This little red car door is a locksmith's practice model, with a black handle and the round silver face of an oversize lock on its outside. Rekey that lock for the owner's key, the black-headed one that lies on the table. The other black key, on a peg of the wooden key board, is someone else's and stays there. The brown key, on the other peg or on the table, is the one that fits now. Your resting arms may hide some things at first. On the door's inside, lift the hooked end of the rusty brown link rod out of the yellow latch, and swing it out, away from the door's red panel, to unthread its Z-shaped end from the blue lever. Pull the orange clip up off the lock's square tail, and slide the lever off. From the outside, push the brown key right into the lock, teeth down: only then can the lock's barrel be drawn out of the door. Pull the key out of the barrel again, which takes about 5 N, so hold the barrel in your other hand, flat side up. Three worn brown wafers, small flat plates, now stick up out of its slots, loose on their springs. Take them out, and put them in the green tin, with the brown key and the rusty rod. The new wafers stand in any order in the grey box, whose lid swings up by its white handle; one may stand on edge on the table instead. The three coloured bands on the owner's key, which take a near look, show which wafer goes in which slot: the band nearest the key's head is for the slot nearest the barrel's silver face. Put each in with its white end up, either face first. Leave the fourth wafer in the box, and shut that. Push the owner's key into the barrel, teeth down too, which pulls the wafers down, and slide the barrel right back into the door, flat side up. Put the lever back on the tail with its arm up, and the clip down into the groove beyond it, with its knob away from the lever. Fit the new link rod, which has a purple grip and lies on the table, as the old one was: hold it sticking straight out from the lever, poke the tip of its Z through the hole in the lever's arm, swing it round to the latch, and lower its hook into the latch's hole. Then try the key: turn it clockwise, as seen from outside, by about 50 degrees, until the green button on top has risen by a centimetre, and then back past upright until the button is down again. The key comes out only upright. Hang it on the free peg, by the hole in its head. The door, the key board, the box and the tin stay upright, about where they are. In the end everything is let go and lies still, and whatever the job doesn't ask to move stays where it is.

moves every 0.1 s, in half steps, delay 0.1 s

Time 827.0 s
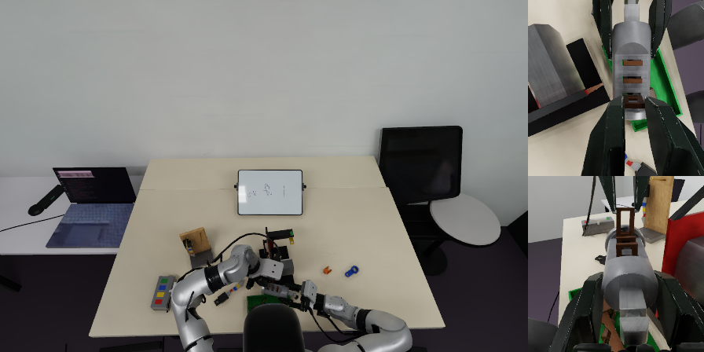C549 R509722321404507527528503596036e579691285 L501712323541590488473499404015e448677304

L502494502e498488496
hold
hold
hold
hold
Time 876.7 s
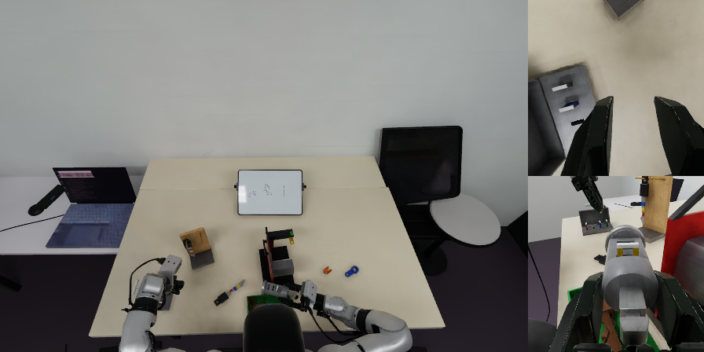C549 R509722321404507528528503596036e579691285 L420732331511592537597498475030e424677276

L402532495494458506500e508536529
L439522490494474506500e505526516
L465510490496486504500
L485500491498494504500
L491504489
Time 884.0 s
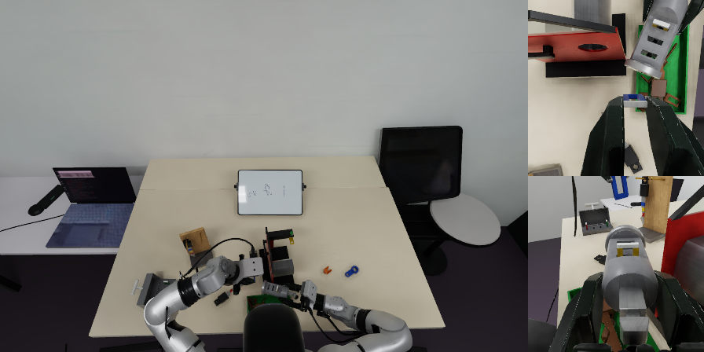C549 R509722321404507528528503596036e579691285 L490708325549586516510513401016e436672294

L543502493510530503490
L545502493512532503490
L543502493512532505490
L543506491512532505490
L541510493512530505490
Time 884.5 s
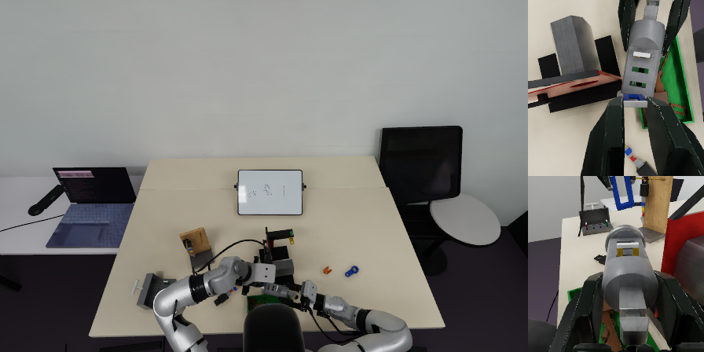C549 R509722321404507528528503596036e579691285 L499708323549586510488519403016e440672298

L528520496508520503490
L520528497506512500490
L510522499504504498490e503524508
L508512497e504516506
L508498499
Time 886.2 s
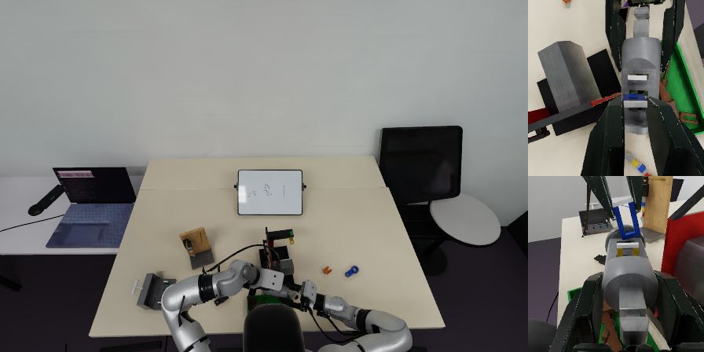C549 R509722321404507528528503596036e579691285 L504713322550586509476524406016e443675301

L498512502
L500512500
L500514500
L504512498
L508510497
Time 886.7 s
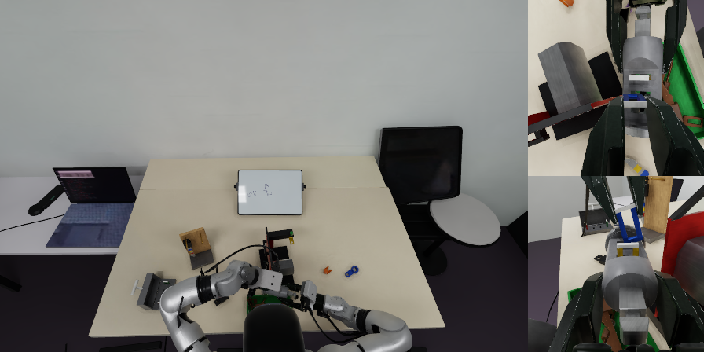C549 R509722321404507528528503596036e579691285 L504714323553584509476525406015e441676300

L503510492
L495510490
L491508487
L489508485
L493508489488500503490
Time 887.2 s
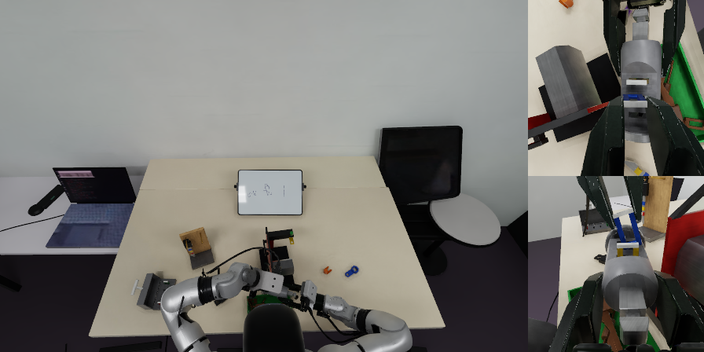C549 R509722321404507528528503596036e579691285 L504715322553584511476527407015e442677301

L494508496482500505490
L500506500478500507490
L500506500478502507490
L500506500478502507490
L502506502480504505490
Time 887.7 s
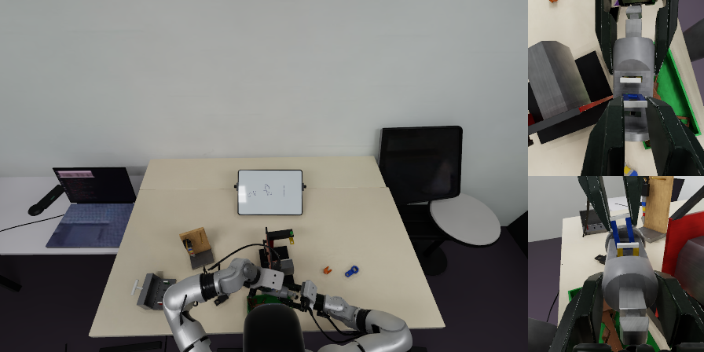C549 R509722321404507528528503596036e579691285 L504715321550587500475515404015e444676302

L502506502480502505490
L502506504482502505490
L502504504486502503490
L502504504490502503490
L502504502494502502490
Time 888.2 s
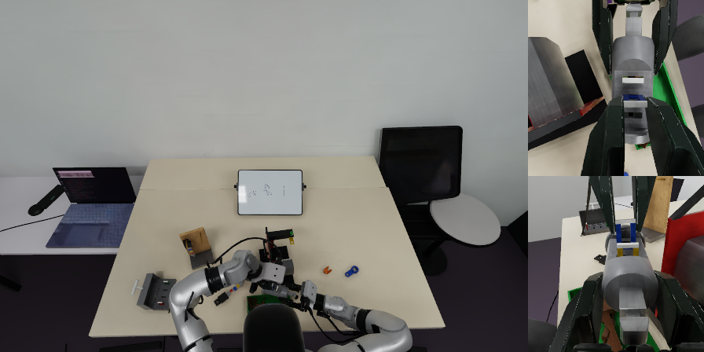C549 R509722321404507528528503596036e579691285 L504716322547588489474501403015e447676304

hold
hold
hold
L502508498
L502514500
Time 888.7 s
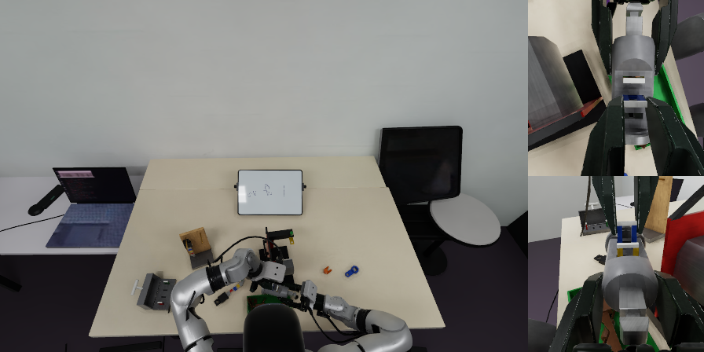C549 R509722321404507528528503596036e579691285 L504717322546588487474499404015e448676304

L502512498498502500514
L500508498498502500512
L500504500498500500509
L496504502
L496504502
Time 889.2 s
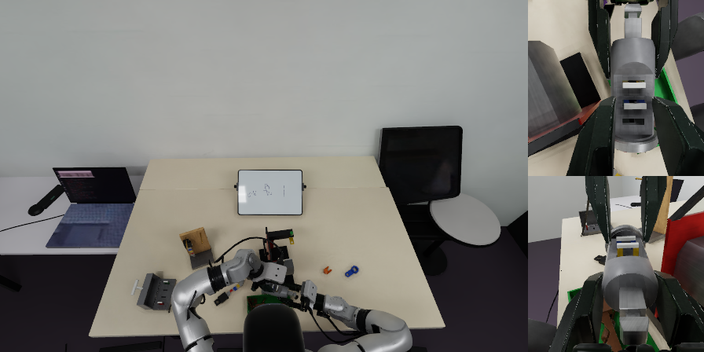C549 R509722321404507528528503596036e579691285 L505718322546587486472499404026e448677304

L496504500
L496490502
L494474502
L496462504
L496458504
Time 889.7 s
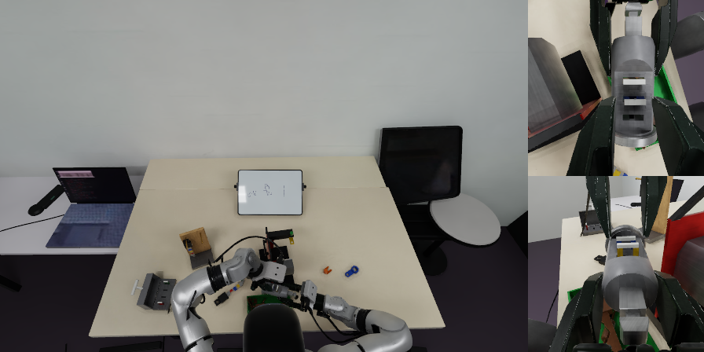C549 R509722321404507528528503596036e579691285 L504716322545588486473499404026e448676304

L500470504
L500484502
L500492500
L502494500
L502494500
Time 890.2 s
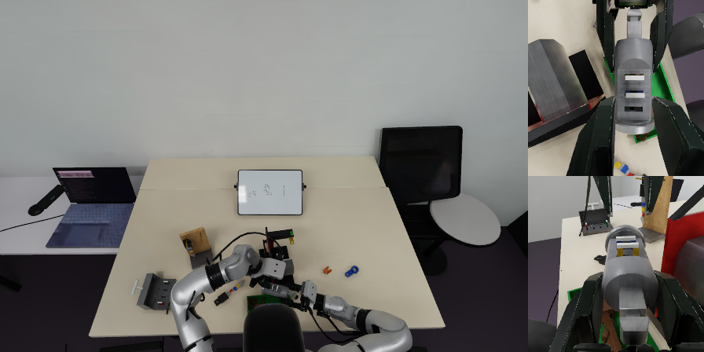C549 R509722321404507528528503596036e579691285 L504713323545588486473499404026e448673304

L502494500
L500494500
L500496500
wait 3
L490488505498488500500
L477476510494476498500
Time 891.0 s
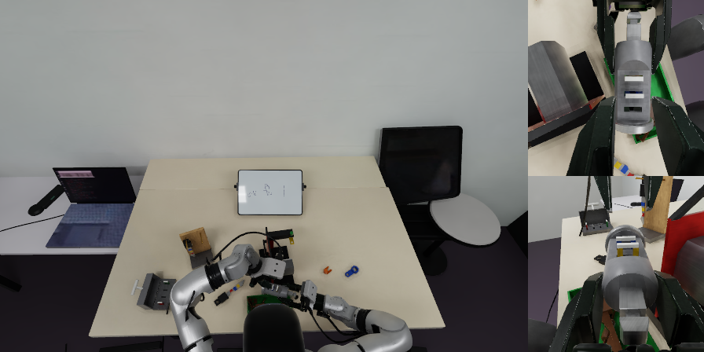C549 R509722321404507528528503596036e579691285 L504712323546588487474499403026e447673303

L447488516486448497500
L424508521480428497500
L397528517478416501500
L385538510476416504500
L373542504480422507500
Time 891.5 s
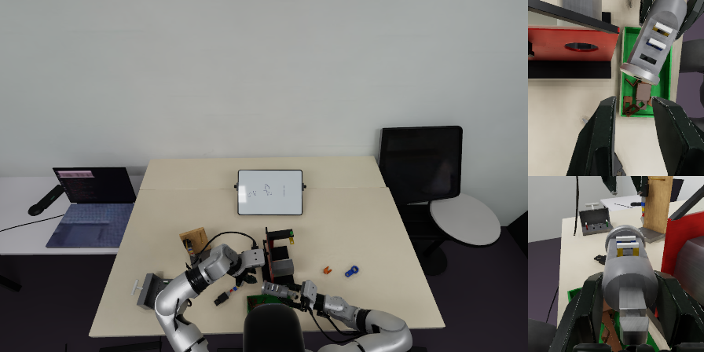C549 R509722321404507528528503596036e579691285 L488712328550586500520488403026e438674297

L372542499481428509500
L370542495485436509505
L372544493487440509505
L368544493491442511500
L370544493493444512500
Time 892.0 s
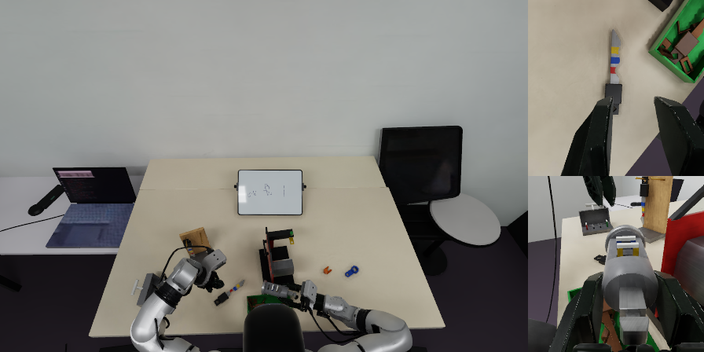C549 R509722321404507528528503596036e579691285 L458721327540590515568481429030e428676284

L368544489497446514500
L367546485497446514500
L365546481499446516500
L365544481503446516500
L365542475507448517500
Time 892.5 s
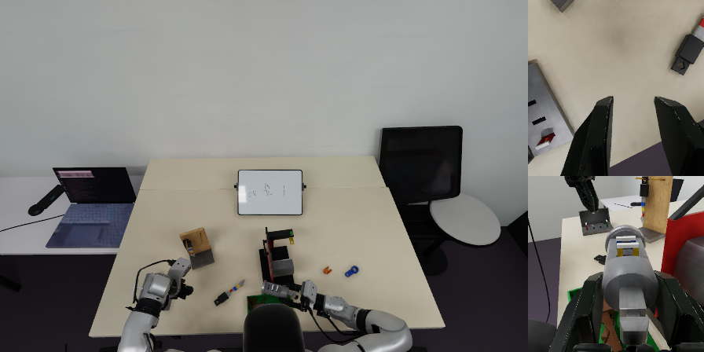C549 R509722321404507528528503596036e579691285 L430730325522594526592488463030e424676274

L368540473509448517500
L391532475509456515500
L411524478509462515500
L445514482505478510500
L471508486502488504500
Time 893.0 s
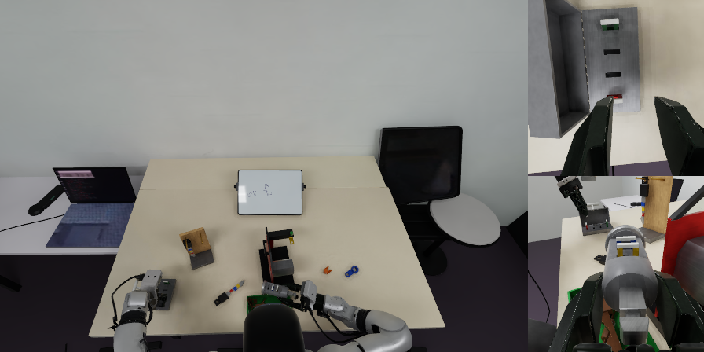C549 R509722321404507528528503596036e579691285 L408736321503593537600499494030e423677269

L487506489
L489508485
L489508485496498504500
L491508485496498504500
L493506489
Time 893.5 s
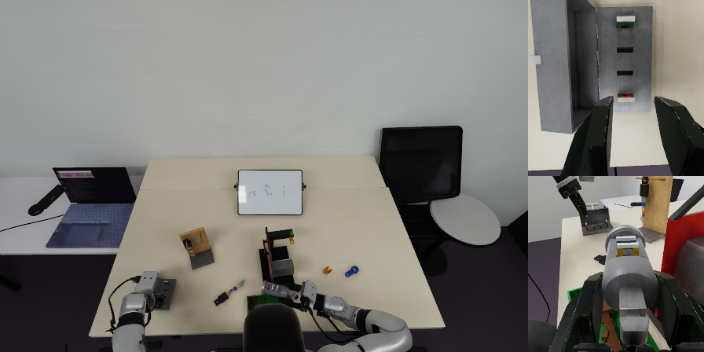C549 R509722321404507528528503596036e579691285 L405737320501592538600500496030e423677269

L498504494
L498502496
hold
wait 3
L500514500
L500528502498498498500
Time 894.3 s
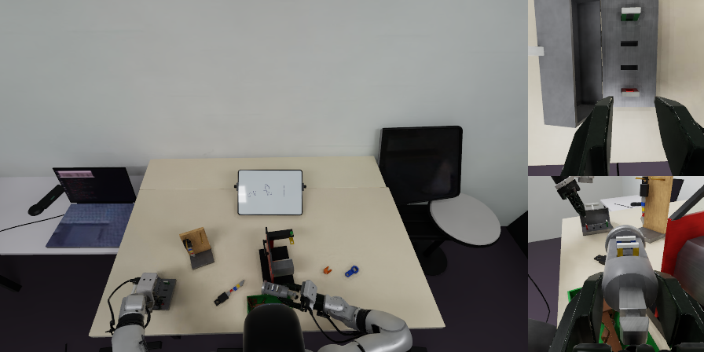C549 R509722321404507528528503596036e579691285 L405738319500593537600501497030e423677268

L500536504
L500536504
L496532502
L500532502
L498522502
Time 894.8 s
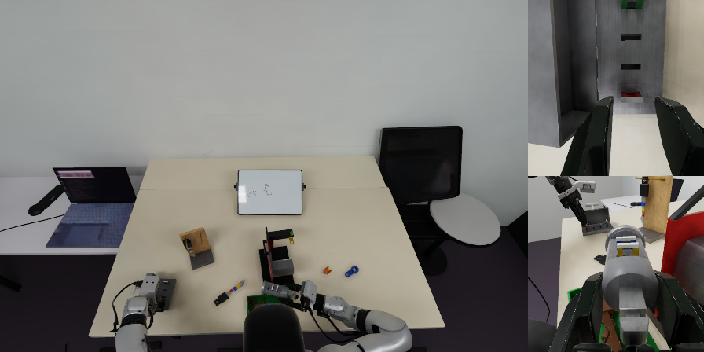C549 R509722321404507528528503596036e579691285 L405745319501593536600500497030e422680270

L500510502
L500502504
hold
hold
L500502502500500500470
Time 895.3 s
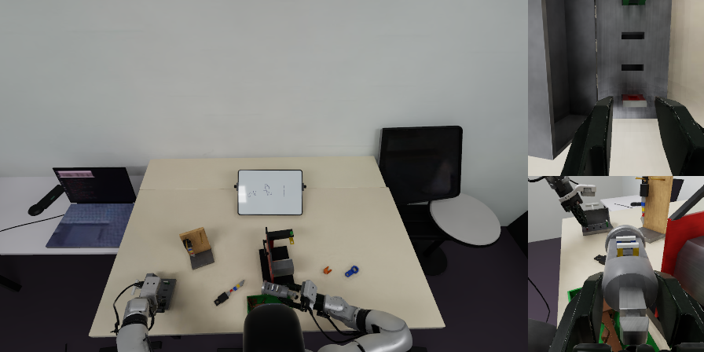C549 R509722321404507528528503596036e579691285 L405746319500593536600500497030e422681270

L500502500500500500470
L500500502500500500483
L500500502500500500485
L500500500500500500485
L500500500502500500485
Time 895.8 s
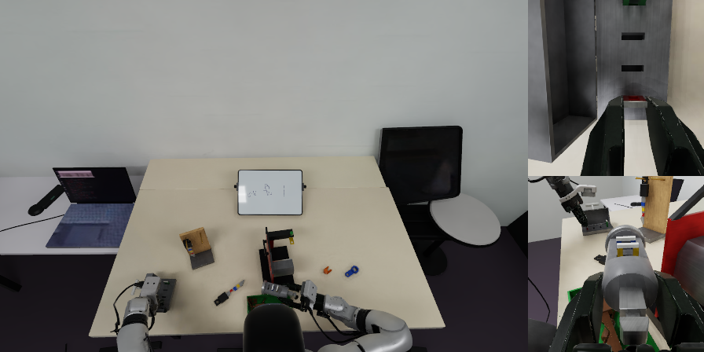C549 R509722321404507528528503596036e579691285 L405747319501593536600500498016e422681271

L502492500
L500484500
L502478500
L500476500
L500468500
